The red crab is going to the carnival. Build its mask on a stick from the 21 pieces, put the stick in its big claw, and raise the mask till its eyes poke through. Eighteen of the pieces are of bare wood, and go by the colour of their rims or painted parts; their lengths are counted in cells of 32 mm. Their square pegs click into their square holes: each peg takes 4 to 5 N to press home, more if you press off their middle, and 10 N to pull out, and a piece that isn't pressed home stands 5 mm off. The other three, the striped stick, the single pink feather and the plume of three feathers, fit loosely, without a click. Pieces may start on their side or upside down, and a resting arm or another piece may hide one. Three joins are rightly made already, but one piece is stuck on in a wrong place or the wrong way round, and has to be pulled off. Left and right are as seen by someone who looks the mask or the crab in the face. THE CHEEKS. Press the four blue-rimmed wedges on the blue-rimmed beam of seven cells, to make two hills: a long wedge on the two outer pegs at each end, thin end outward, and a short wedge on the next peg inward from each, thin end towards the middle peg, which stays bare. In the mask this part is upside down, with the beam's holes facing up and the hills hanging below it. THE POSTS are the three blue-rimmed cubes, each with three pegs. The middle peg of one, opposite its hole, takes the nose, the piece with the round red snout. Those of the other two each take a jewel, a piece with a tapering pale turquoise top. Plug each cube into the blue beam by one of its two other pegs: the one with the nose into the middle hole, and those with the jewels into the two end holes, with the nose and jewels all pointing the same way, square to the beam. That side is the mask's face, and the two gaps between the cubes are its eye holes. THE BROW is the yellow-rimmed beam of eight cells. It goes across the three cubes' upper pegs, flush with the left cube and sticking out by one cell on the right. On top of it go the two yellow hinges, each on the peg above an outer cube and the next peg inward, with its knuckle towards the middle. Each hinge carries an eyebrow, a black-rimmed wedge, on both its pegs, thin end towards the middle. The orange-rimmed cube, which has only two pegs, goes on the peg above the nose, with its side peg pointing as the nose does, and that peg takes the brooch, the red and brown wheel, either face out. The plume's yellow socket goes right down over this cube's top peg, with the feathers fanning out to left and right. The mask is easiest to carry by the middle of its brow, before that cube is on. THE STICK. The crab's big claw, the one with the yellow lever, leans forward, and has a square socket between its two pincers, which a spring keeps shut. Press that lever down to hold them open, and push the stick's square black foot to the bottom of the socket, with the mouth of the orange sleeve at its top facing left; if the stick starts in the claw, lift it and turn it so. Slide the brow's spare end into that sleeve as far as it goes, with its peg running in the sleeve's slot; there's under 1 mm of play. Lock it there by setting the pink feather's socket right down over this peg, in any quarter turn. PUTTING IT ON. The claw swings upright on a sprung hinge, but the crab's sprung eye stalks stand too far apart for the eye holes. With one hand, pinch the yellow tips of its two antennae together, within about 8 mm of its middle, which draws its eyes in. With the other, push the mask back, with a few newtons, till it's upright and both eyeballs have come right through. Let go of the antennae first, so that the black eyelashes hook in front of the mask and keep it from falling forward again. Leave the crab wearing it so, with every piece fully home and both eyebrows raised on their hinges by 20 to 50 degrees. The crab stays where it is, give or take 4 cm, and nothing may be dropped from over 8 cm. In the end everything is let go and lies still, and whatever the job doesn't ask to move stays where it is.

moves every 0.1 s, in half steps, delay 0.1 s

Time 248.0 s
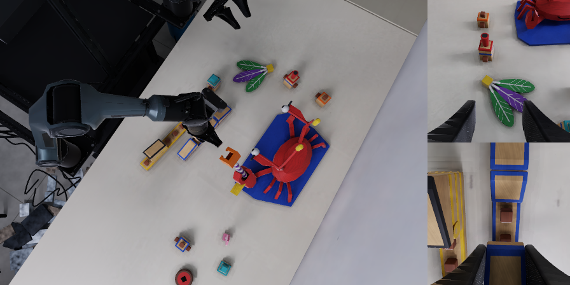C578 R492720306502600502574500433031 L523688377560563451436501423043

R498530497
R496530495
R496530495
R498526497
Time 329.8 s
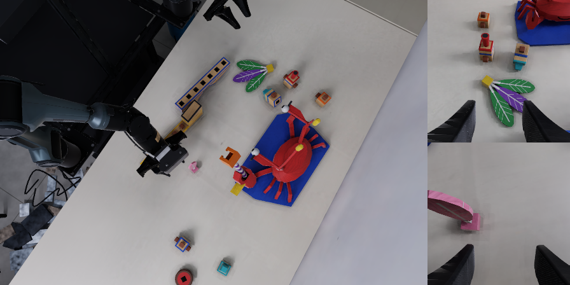C578 R473720278533587463428498431050 L523688377560563451437501423043

R497460431499500513500
R508466443500500510500
R529470447503498508500
R545476446503496508500
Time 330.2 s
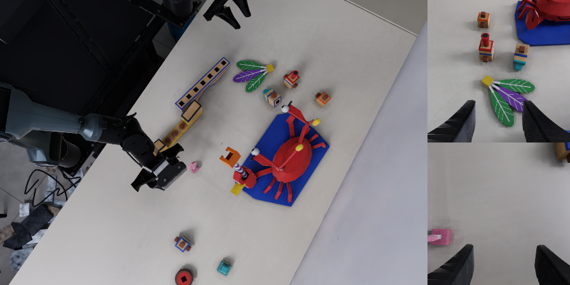C578 R473715267527589463428493431050 L523688377560563451437501423043

R552480443504494509500
R556488440504494509500
R556494438506494508500
R556496438506494508500
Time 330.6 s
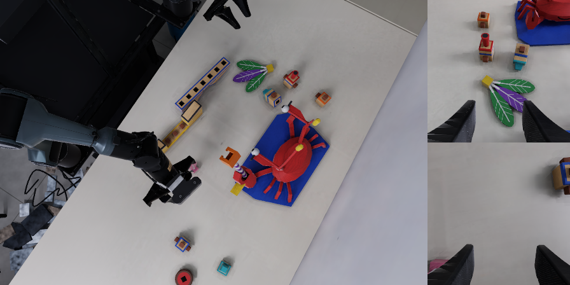C578 R482713257523591465430491429050 L523688377560563451437501423043

R554500434507492507500
R553502433508490504500
R550502432508490504500
R547502429508488501500
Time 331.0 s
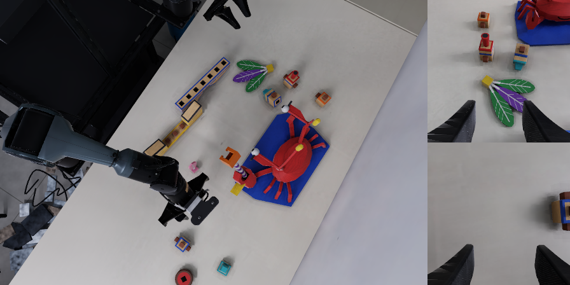C578 R489714247520593469433490426050 L523688377560563451437501423043

R545504426507488500500
R544504427506488498500
R541506424506488498500
R537506422505486496500
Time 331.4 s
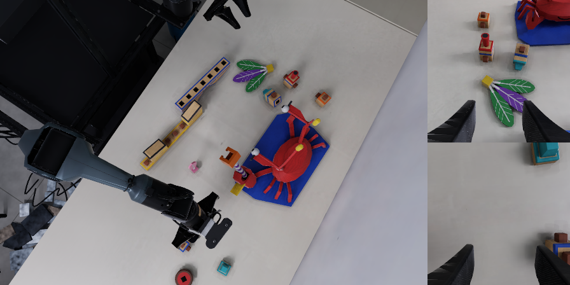C578 R497716235521595475438493422050 L523688377560563451437501423043

R534506421506486495500
R529508420505486494500
R526508423504486492500
R521506430501486492500
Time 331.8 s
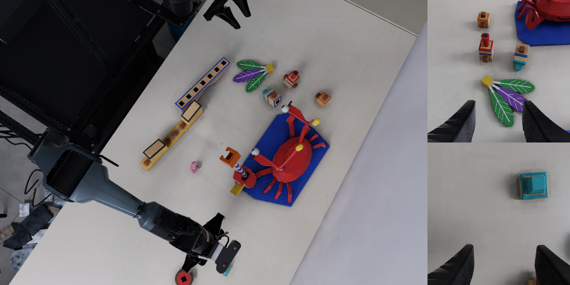C578 R502720221524595480445496417050 L523688377560563451437501423043

R517502448503490493500
R515502460501492494500
R515504467501494494500
R513504471500494493500
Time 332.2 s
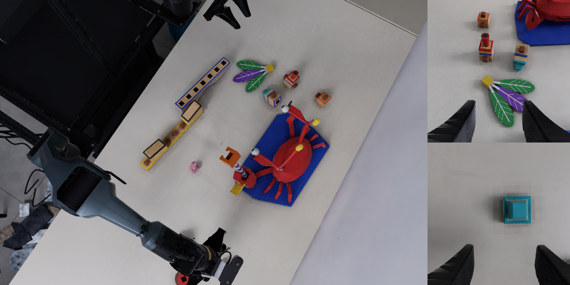C578 R504722214526595482449498414050 L523688377560563451437501423043

R512502472500496493500
R511500475501496494500
R511496477500498493500
R510496483
